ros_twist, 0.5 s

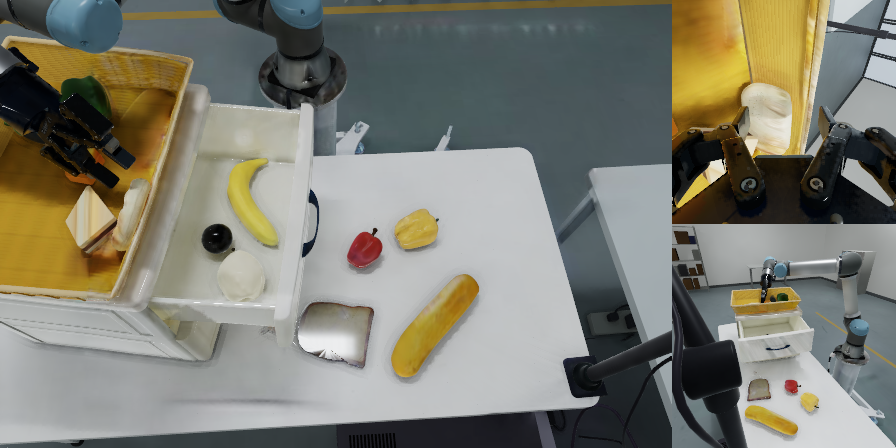R 619 59 404, 3 80 -60, -23 59 77, 67. Camera 832 501 967, -42 -21 -88, -43 90 0

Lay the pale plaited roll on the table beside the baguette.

twist: {linear: {x: 0.000, y: 0.004, z: -0.007}, angular: {x: 0.00, y: 0.00, z: 0.00}}
gripper: {position: 0.067}
